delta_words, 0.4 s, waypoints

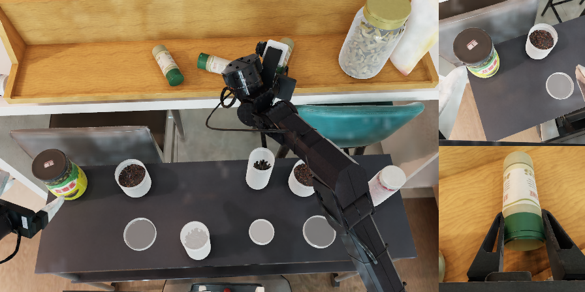R 127 676 539, 36 35 87, 93 -1 -38, 36. L -348 638 226, 25 57 78, 95 0 -30, 99. Camera 776, -1 89 45, 100 1 0

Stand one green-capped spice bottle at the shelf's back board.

R tipaway 0 close 36 L down 1 cw 1 close 3
